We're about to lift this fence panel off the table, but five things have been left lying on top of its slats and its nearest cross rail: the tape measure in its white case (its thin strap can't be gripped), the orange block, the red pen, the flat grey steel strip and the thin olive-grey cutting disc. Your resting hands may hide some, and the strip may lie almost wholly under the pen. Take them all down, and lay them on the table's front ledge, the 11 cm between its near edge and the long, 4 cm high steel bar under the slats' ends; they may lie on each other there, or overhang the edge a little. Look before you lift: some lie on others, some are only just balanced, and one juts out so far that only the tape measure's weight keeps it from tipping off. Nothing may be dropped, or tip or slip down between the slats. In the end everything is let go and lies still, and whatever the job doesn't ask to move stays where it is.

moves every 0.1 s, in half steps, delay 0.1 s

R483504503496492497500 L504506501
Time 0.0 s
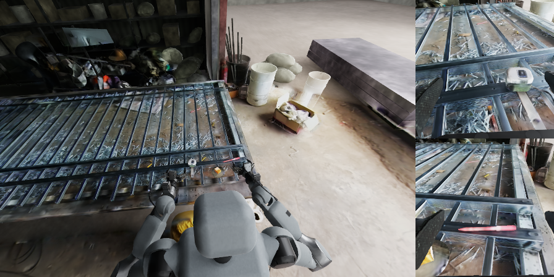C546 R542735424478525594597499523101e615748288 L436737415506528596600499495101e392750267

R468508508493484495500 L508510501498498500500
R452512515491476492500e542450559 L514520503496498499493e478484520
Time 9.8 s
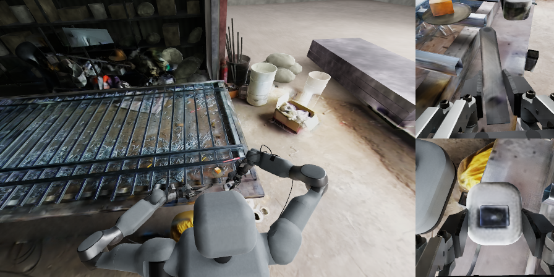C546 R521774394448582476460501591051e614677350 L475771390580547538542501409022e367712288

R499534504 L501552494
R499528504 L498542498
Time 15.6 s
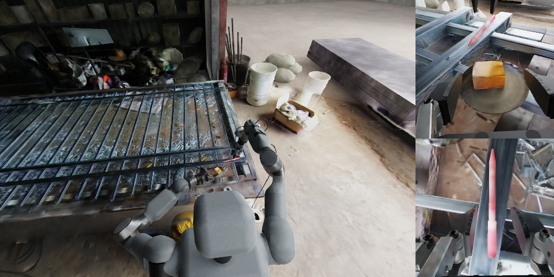C546 R537762452467594490473500596038e572678372 L501762423572537559563501422065e387735310

L500496502
L498496502
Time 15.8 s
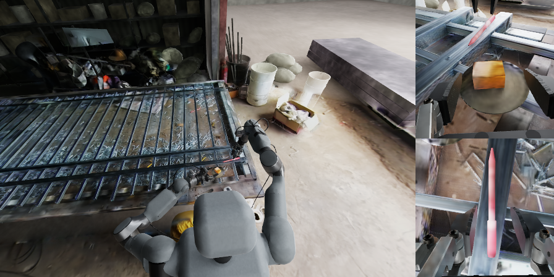C546 R537762452467594490473500596038e572678372 L501762423572537559563501422065e387735310

L498496502
hold
hold
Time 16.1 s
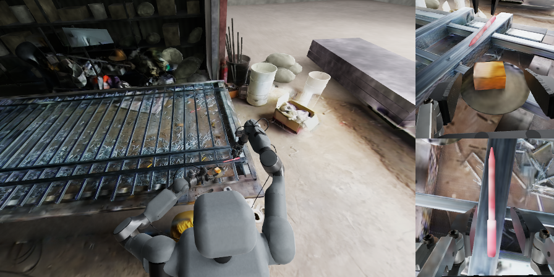C546 R537762452467594490473501596038e572679372 L501762424572537559563501423065e387735310

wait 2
R498512500 L509512508
R496522497 L514520513
R496522497 L514522511
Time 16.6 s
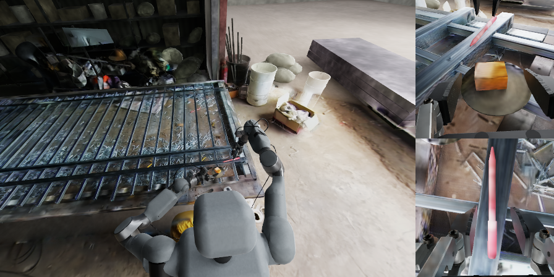C546 R536764452467594490473501596038e572679372 L502763424572537559563501423065e388736311

R498520498500502500492 L510516512500500500496
R500518498500502498492 L512512512
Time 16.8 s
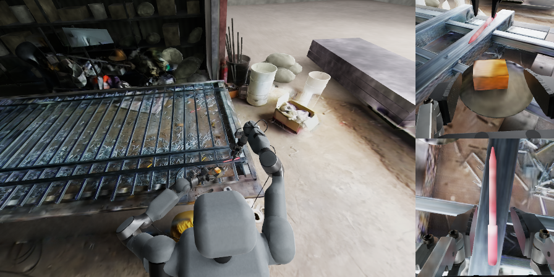C546 R536766452467594490473500596037e572680372 L503765426572537559563501423065e389737312

R501516496498500498494 L510512510
R498514498 L511510508
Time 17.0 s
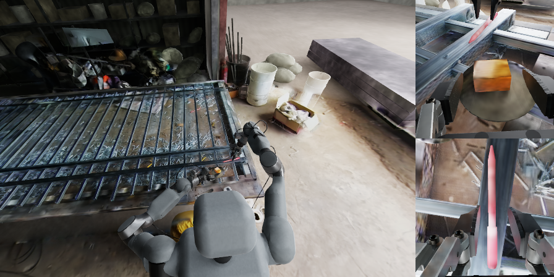C546 R536767452467594491474501597031e573680372 L504766427572537559563500423063e390737313

R500510500 L507508505
R500508500500500500495 L509506506500500502494
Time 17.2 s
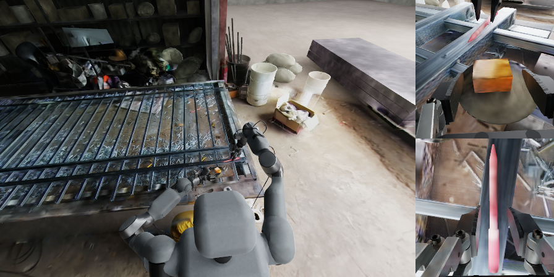C546 R535769451467594490474501596030e572681372 L505767427572537559563500423062e391738314

R500510500502500500495 L508506510500500502494
R498510500 L509504508500502500495
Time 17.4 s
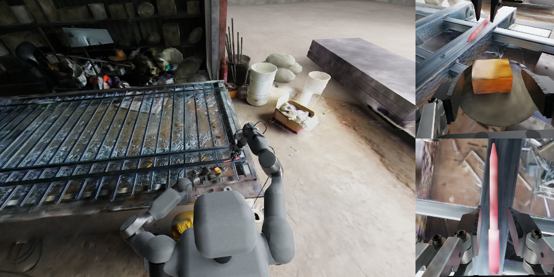C546 R535769452467594490474501596028e572681372 L506768428572538559563500423059e392738314

R503506496498500500473e496494501 L503502505500500500470
R502502500500502500474e494494501 L502502502502500500471
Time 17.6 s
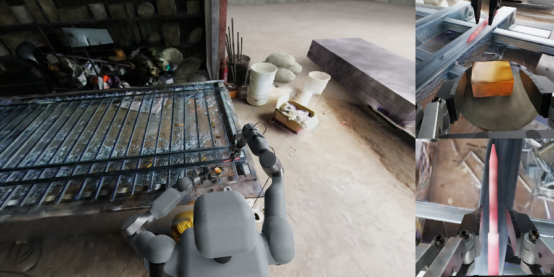C546 R534770451466594490474501596021e572681372 L506768428572538559563500422053e392738315

R509502504501500496484 L502500500502500500480
R508500500500500498491 L502502498500500500489
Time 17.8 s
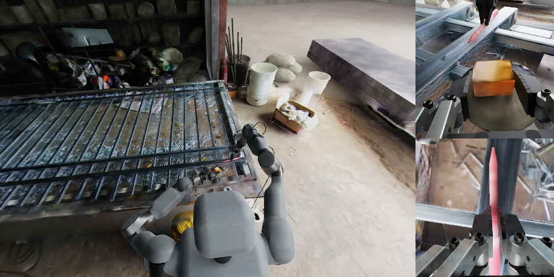C546 R534770451466594490474501597009e571681372 L506768429572537559563501423040e392738315

R504502501500500498491 L502502498500500500489
R504500499500500498491 L502502498500500500489
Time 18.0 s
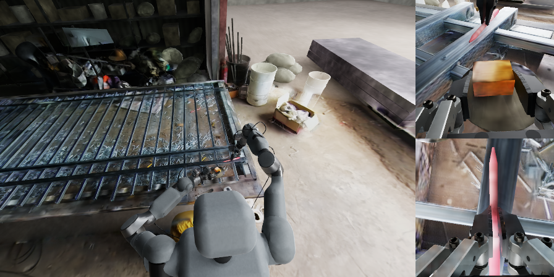C546 R534770451467594490474501597009e571681372 L506768429572537559563501423040e392738315

hold
hold
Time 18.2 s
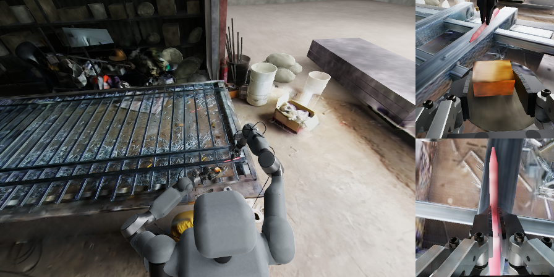C546 R535770451467594490474501596009e572680372 L506768429572537559563501423040e392738315

hold
hold
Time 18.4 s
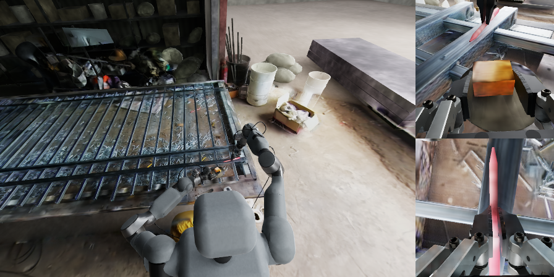C546 R535770451467594490474501596009e572680372 L506768429572537559563501423040e392738315

R500480498 L502484498
R501460496 L500468498
R509462471500502502491 L498462487
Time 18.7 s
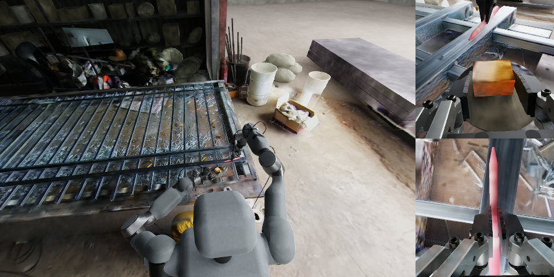C546 R535768451468594490474501597009e573678372 L507767428572538559563500422040e392738315

R521480443500506502491 L496466479502496500490
R522494435 L499478471
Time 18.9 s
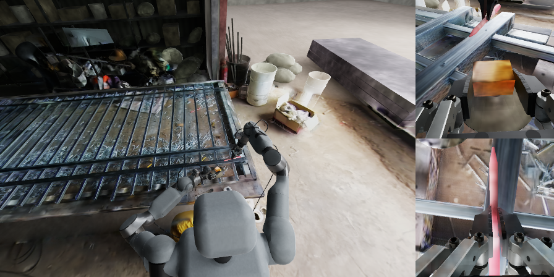C546 R537765449467594492477500597009e579673370 L506764427571538560564501423040e391738314

R511498429498500500491 L504490456500498498490
R509500428500502500491 L497496449500494498490
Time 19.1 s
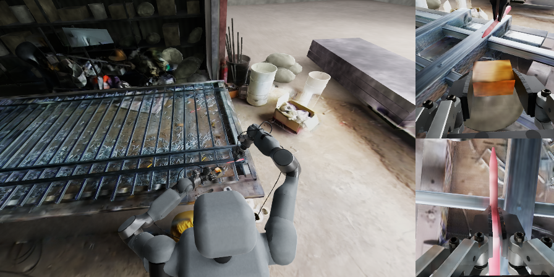C546 R540764442467594492479500598009e589668365 L506762424570538560565501424040e390738312

R521500422498504500491 L502502437498494500490
R510500445 L504498456
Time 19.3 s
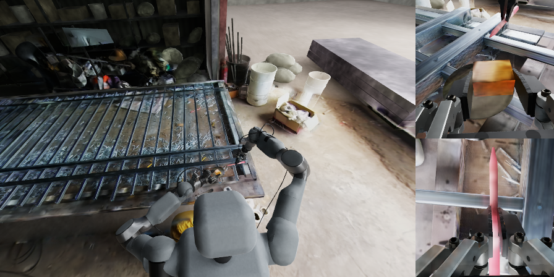C546 R542764436467594493481500598009e595665361 L506762418569538562567501426040e388738308

R506500446500500502491 L502496456500498498490
R513500439500504502491 L495498448500494500490
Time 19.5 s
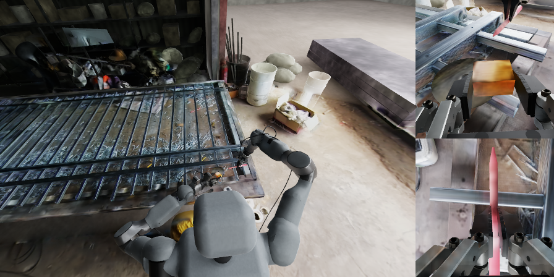C546 R543765430467594493481501598009e601663357 L506762414568538563568501426040e387738305

R524502427498506502491 L500502435500494500490
R510500449 L505498454
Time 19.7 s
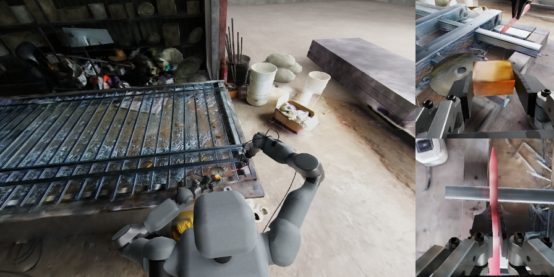C546 R546765424467594494484501599009e606662353 L506763408566538565570501428040e385738302

R510500449500502500491 L504506456500498500490e486492479
R515500440502504500491 L496512455500494500490e487492473
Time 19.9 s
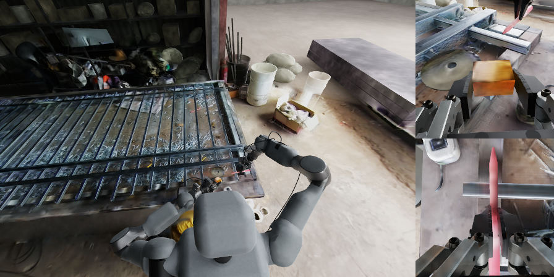C546 R548765419466594494485501599009e611661349 L506763404565537566570501429040e384738298

R522502427500504500491 L501518441498494500490
R510500449 L501512460
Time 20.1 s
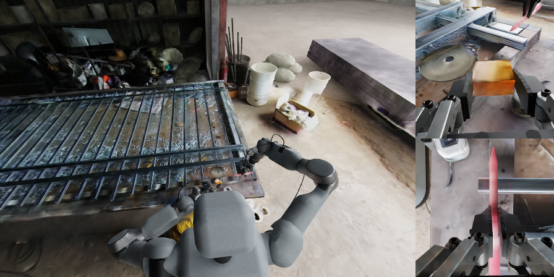C546 R550765413467594495488500599009e616661344 L505764399564537567572501431040e383737296

R506516456500502502491 L501526472
R513534452500504502491 L493542480
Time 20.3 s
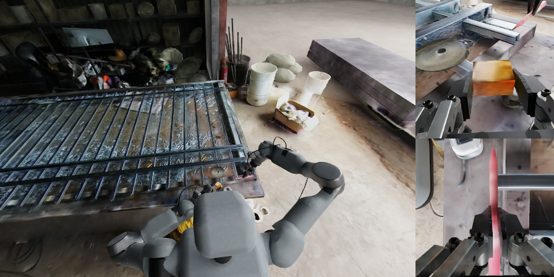C546 R551766408466594496488500599009e619661340 L506765395563537568573501431040e382738293

R516538448498504500491 L494552479
R503548472 L494552489
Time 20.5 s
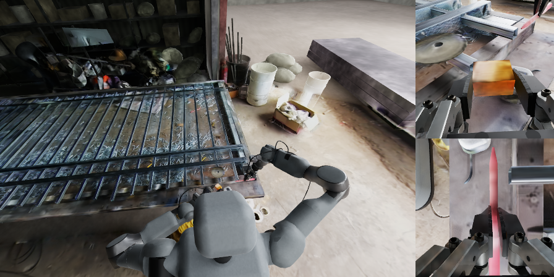C546 R554770403466594496490501600009e622663337 L506769393563537568573501431040e382738291

R496556489 L493550497
R500550490 L492544500
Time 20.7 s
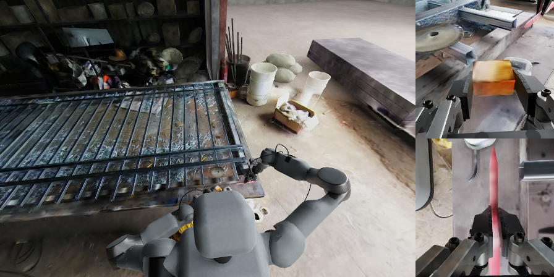C546 R554775402466594497491500600009e623664336 L505774392564537568573501431040e382738290

R501540496e500522510 L494536501
R499534504e498522510 L496530501
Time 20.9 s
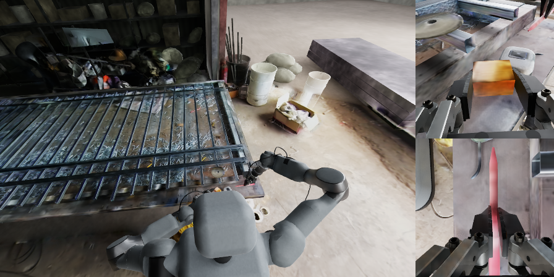C546 R554780400467594496490501600009e623666337 L505778392563537568573501431040e382739290

R498532502 L496530499
R499520504 L496522499
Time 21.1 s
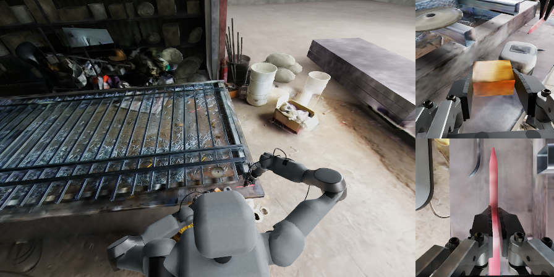C546 R554783400467594496490501600009e623668338 L505780392563537568573501431040e383739289

R497516504 L498518502
R497514504 L498518502
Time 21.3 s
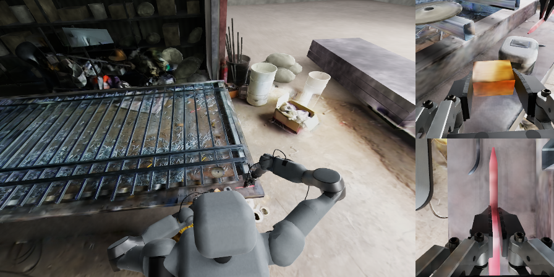C546 R554785401467594496491501600009e622669339 L504782392563537568573501431040e383740289

R498514502 L498518502
R498514502 L498516500
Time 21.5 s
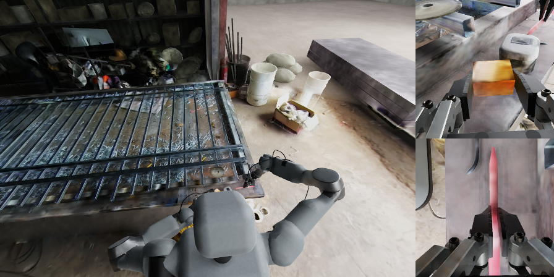C546 R554787401466594496491501600009e622670339 L504783392563537568573501431040e383740289

R500514502 L498514502
R500514502 L498514500
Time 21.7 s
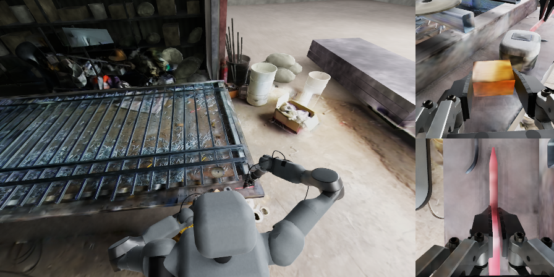C546 R554788401466594496491501600009e622670340 L504785392563537568573501431040e384740289

R499512504 L498514502
R498506502500500500516 L498508500500500500518
